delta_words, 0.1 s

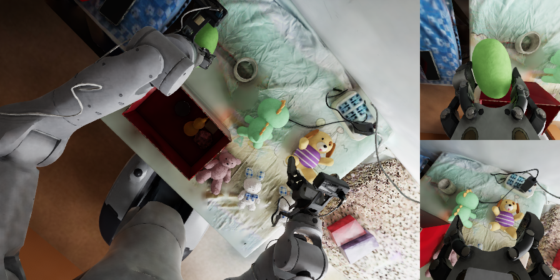R 288 614 -181, 31 58 75, 92 1 -38, 121. L -21 645 134, 26 92 30, 75 0 -66, 75. Camera 810, 1 98 -18, 100 -1 0

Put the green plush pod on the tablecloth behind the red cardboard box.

L right 25 down 41 away 36 tipleft 1 close 41
